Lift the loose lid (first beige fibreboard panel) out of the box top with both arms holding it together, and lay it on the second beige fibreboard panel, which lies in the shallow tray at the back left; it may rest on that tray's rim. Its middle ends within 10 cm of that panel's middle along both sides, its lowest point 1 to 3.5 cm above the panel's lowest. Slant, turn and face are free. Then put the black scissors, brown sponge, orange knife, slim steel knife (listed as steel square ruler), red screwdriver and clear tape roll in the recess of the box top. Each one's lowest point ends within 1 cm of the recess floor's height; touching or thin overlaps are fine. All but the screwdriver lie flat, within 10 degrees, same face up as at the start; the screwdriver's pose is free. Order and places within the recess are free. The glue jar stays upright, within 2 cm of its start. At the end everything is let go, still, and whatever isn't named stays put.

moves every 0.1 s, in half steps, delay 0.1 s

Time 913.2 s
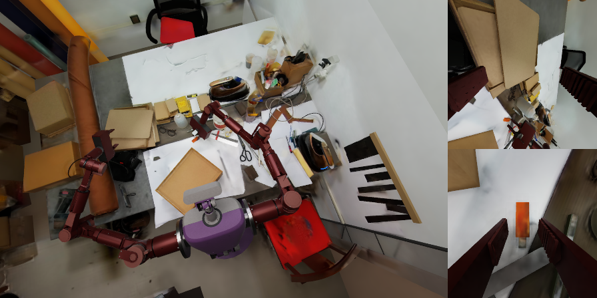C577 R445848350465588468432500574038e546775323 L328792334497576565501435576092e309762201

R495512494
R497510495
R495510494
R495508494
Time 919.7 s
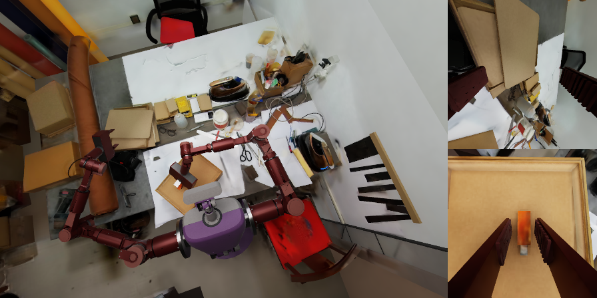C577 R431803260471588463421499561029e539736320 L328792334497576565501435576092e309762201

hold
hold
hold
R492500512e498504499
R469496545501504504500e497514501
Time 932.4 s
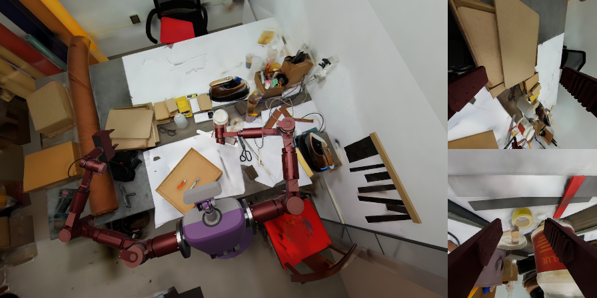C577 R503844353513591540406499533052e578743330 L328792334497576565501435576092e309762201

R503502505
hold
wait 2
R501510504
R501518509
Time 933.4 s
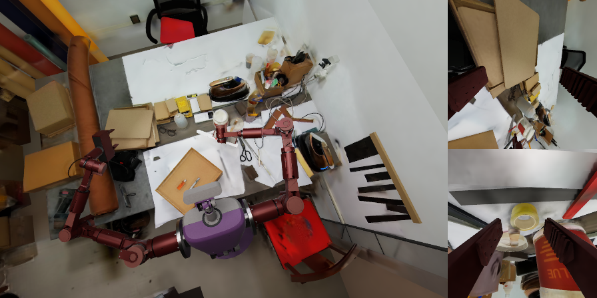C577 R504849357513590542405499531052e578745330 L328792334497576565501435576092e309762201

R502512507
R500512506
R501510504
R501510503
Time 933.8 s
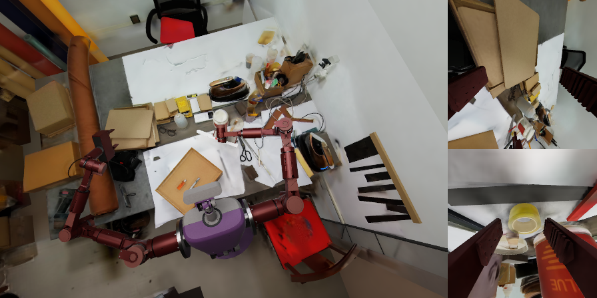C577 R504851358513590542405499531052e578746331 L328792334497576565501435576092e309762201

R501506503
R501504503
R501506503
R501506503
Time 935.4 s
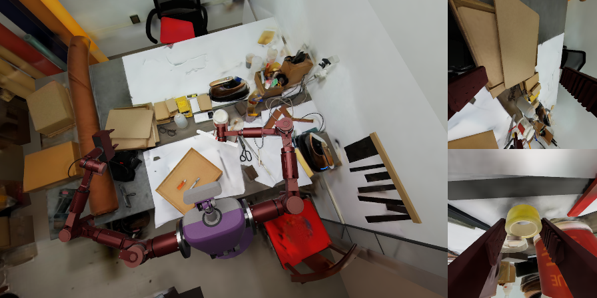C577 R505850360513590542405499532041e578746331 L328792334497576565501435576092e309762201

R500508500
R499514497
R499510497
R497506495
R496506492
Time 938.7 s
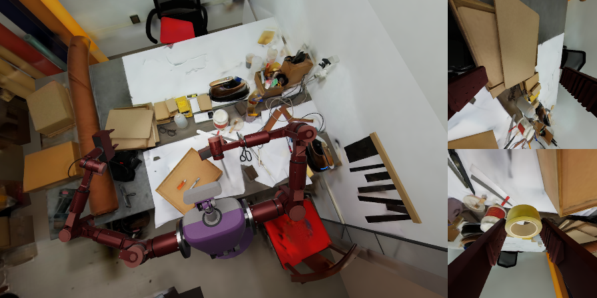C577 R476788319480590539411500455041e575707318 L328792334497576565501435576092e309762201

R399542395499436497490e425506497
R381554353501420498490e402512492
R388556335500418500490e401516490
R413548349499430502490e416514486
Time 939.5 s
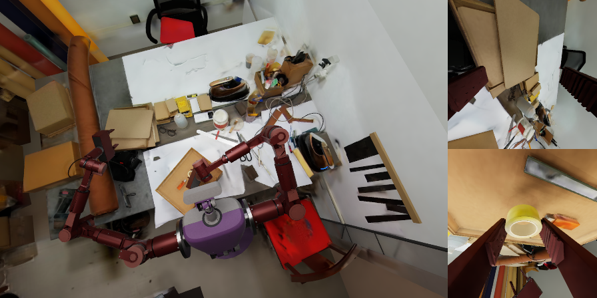C577 R447802278459590515466500406041e551710315 L328792334497576565501435576092e309762201

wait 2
R500512500
R500524500
R501526498
R500524500
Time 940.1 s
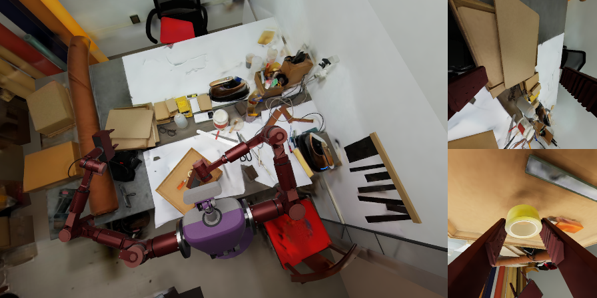C577 R446805278458590515466500406041e551711315 L328792334497576565501435576092e309762201

R500518500
R500512500
R500510500
R500508500
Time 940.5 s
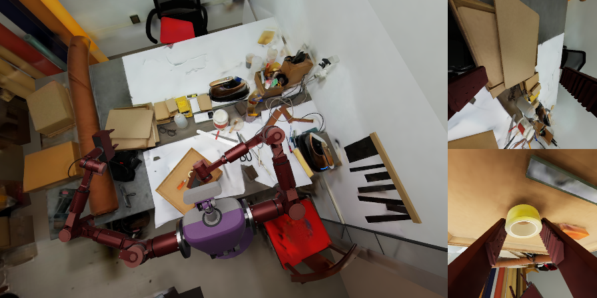C577 R446808278458590515466500406041e550713316 L328792334497576565501435576092e309762201

R501506498
R500504500500500500514
R500502500500500500514
R500500500500500500510
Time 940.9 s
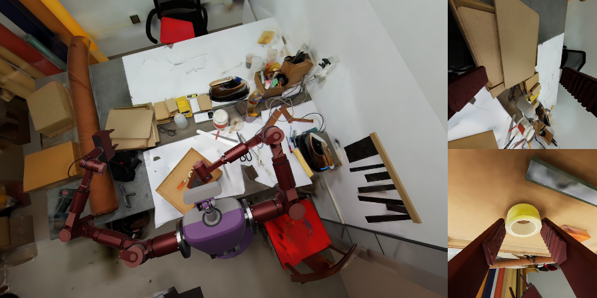C577 R447810278458590515466500406050e549713316 L328792334497576565501435576092e309762201

hold
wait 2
R500488500
R500476500
R500472500
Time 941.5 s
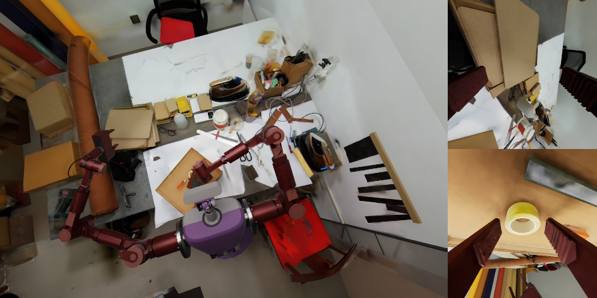C577 R447808278458590515467500406055e549713316 L328792334497576565501435576092e309762201

R500478500
R499478502500500500483
R501474503500500500483
R500484500500500500493
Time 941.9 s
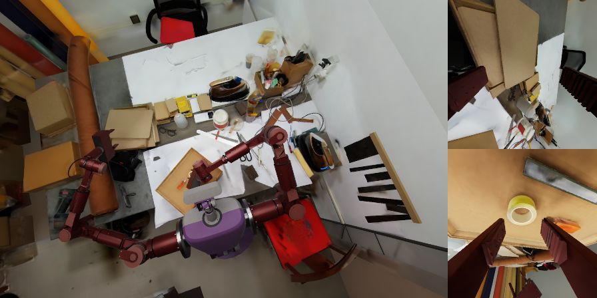C577 R447803278459590514467500406042e551711315 L328792334497576565501435576092e309762201

R500496500
hold
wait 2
R527500513497504495500e522494505
R597502539492516485500e573478508
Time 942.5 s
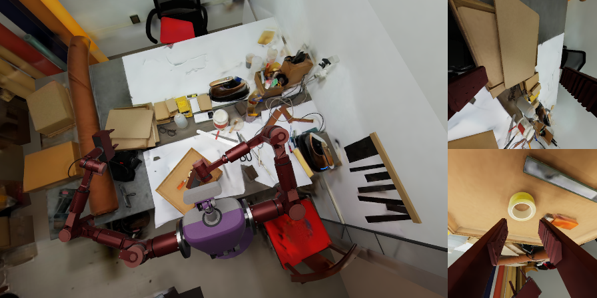C577 R448802278459590514466500406038e554709315 L328792334497576565501435576092e309762201

R676500555485530474500e630462507
R719492544477538467500e666460498
R726486515472538470500e675468484
R690484491474532477500e655480475
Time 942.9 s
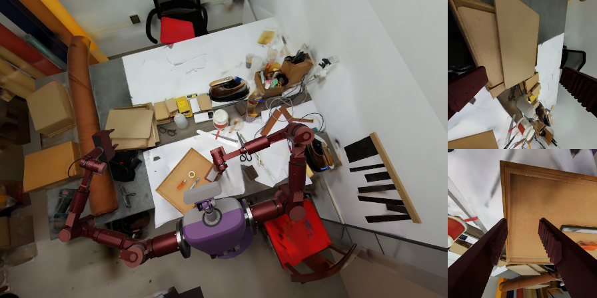C577 R485801286481598508446496416038e578704315 L328792334497576565501435576092e309762201

R619486483481520486500e599492479
R545492491493508496500e539498489
R507498498
hold
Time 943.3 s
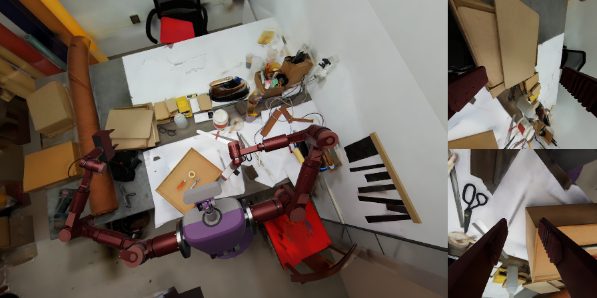C577 R506799284490599499436493424038e597702313 L328792334497576565501435576092e309762201

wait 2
R512520510495504496500e506512508
R548570528487516488500e521540521
R595630538479530479500e538568533
R635668530474536471500e552586535
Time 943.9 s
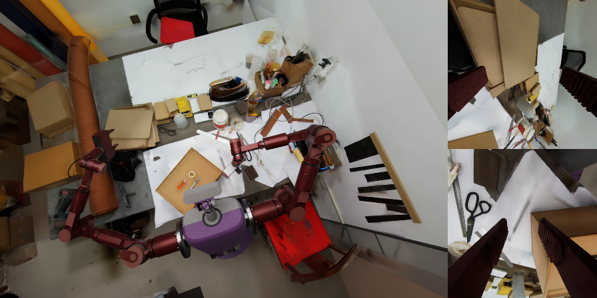C577 R513810288496600494430492429038e600707315 L328792334497576565501435576092e309762201

R658674506471536466500e554590529
R650648482474530469500e546576519
R603592478485518481500e531546508
R543536489494506492500e514518502
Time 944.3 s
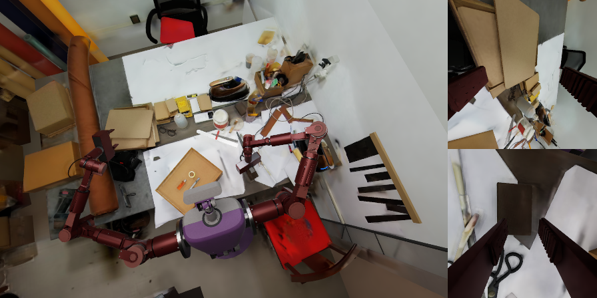C577 R543842288514596475414499448038e609722320 L328792334497576565501435576092e309762201

R507506498
hold
hold
hold
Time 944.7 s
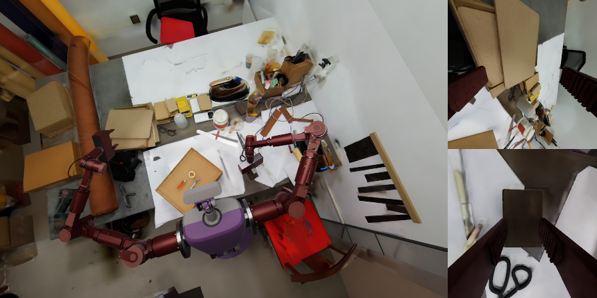C577 R546844288515595474414500450038e610724321 L328792334497576565501435576092e309762201

hold
R500502500500500500540
R499504502500500500540
R499506502500500500526
R499506502500500500508
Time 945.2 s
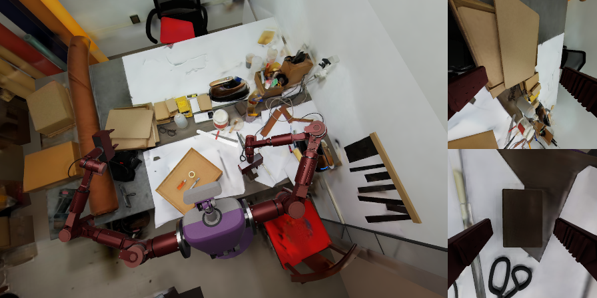C577 R546845288515595473414500450081e610725321 L328792334497576565501435576092e309762201

R499506502
R497504501
R501512498
R504518495
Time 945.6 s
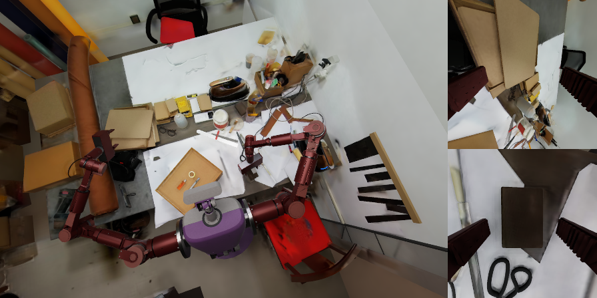C577 R546846288515595473414500450085e609725321 L328792334497576565501435576092e309762201

R504518495e486496504
R501516496e486494504
R501514496
R503514497
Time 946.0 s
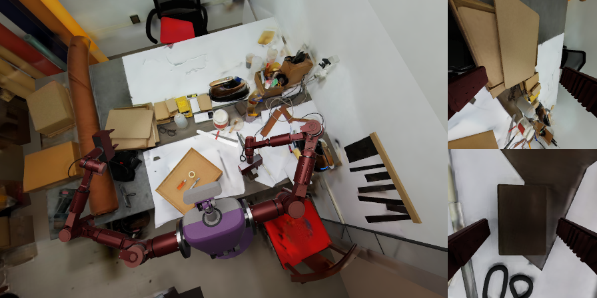C577 R546849287515595473414500449085e607725322 L328792334497576565501435576092e309762201

R503512497
R501512496
R501510496
R503508497
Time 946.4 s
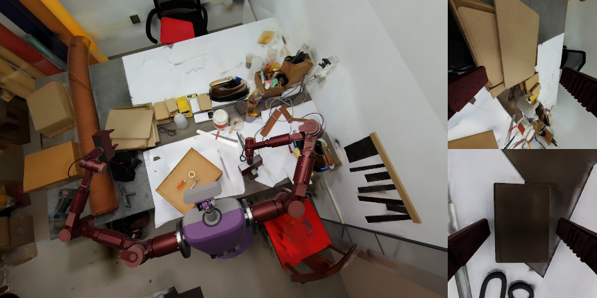C577 R546852286515595473414499449085e607727323 L328792334497576565501435576092e309762201

R503508499
R500506500
R500502500500498500495e491492501
R500502500500498500495e492490500
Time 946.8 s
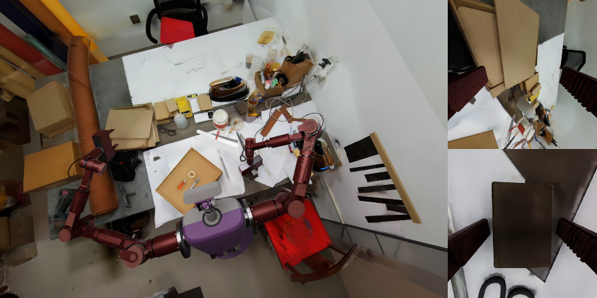C577 R547853286515595473414499449084e606727323 L328792334497576565501435576092e309762201

R500500500500500500491
R500500500500500500491
R500500500500500500491
R500500500500500500491
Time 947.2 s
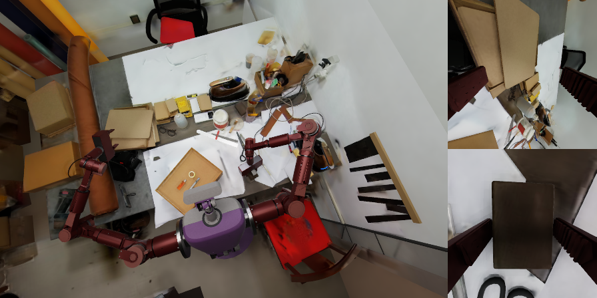C577 R547853286515595473414500449073e605726323 L328792334497576565501435576092e309762201

R500500500500500500491
R500500500500500500491
R500500500500500500491
R500500500500500500491
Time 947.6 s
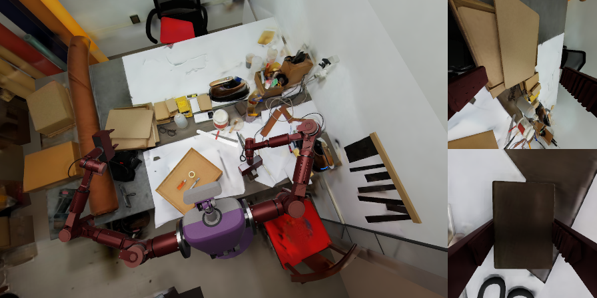C577 R547853286515595473414500449060e605726323 L328792334497576565501435576092e309762201

R500500500500500500491
R500500500500500500491
R500500500500500500495
R500500500500500500495
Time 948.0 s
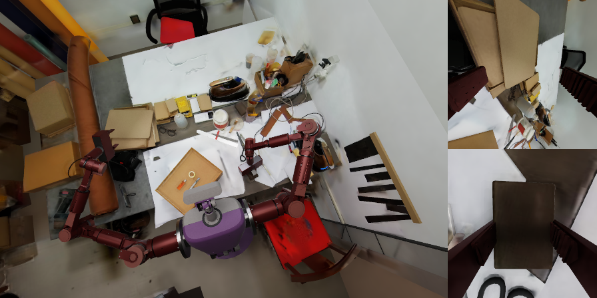C577 R547853286515595473414500449057e605726323 L328792334497576565501435576092e309762201

R500488500500500500495
R500476500500500500506
R500480500
R500492500
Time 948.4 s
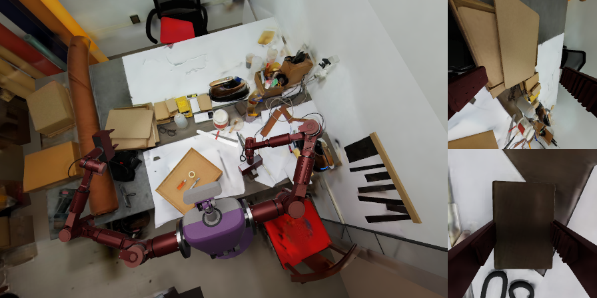C577 R547851287515595474414500449057e606725322 L328792334497576565501435576092e309762201

hold
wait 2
R488486505502506501500e499492497
R459448518504522499500e495472490
R424398528504538499500e489448482
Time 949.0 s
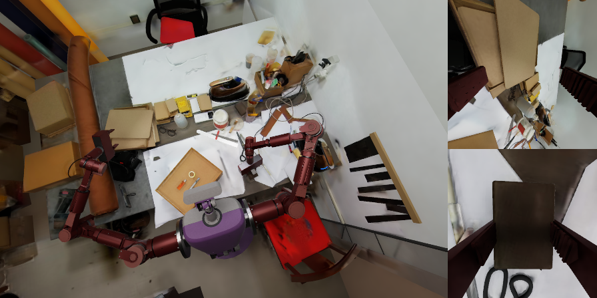C577 R544847287514595474412500453057e606722321 L328792334497576565501435576092e309762201

R397350526504548501500e486426470
R391322508504552501500e485418462
R397310487499548502500e485418455
R415320469497538503500e490424453
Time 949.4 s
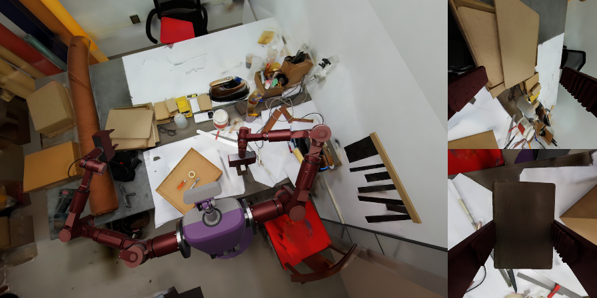C577 R524814290505596472401501488057e604708315 L328792334497576565501435576092e309762201

R438350464497528503500e492438458
R465408472497516501500e496462472
R487464488500506500500e497486489
R499494497
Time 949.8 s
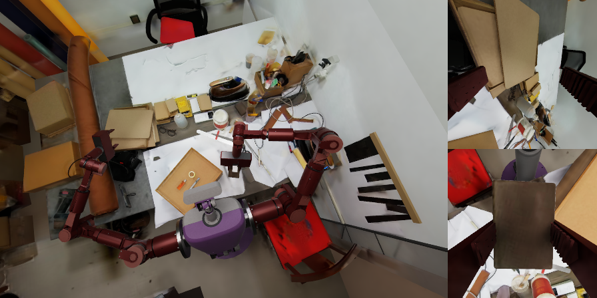C577 R513789284498595469400500506057e602697308 L328792334497576565501435576092e309762201

hold
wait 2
R488502498500504500500e491498501
R456512494498518499500e464488501
R419524491498532499500e431478499
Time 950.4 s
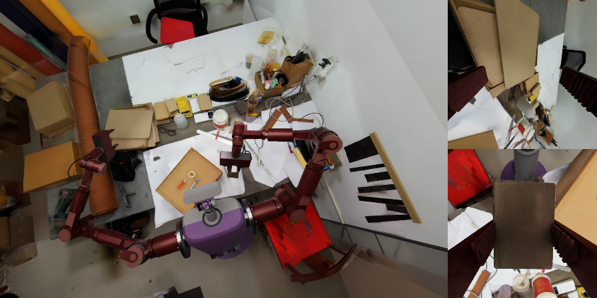C577 R510789283497595470400500510057e599696307 L328792334497576565501435576092e309762201

R392534489501542498500e405472495
R378540489501548498500e390470489
R377544491500548500500e388474482
R387544494502544501500e396480478
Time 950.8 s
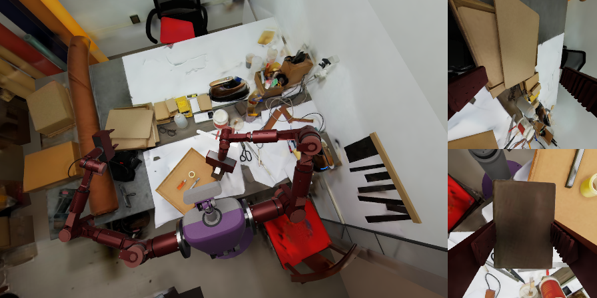C577 R487796282488595472409501542057e581691306 L328792334497576565501435576092e309762201

R411536495502536501500e417486478
R448524498502520501500e448492484
R481510500500506500500e479498493
hold
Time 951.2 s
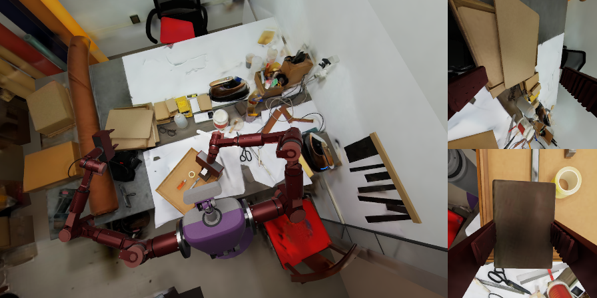C577 R471802281481595476420500561057e566688302 L328792334497576565501435576092e309762201

hold
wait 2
R498512499
R500524500
R500528500
